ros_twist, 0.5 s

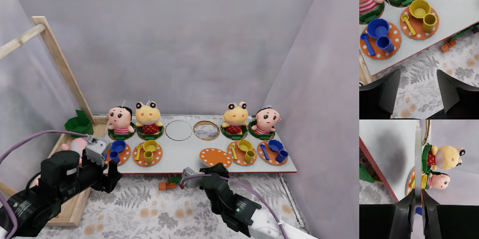R 290 -197 189, 93 0 -36, 35 -9 93, 8. L 233 187 258, 77 -39 -50, -45 -89 1, 64. Camera -68 -24 810, 70 -3 -71, -1 -100 3

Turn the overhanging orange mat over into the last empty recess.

right_twist: {linear: {x: 0.063, y: 0.024, z: 0.026}, angular: {x: 1.01, y: 0.06, z: -0.49}}
right_gripper: {position: 0.000}
left_twist: {linear: {x: 0.000, y: 0.000, z: 0.000}, angular: {x: 0.00, y: 0.00, z: 0.00}}
left_gripper: {position: 0.064}
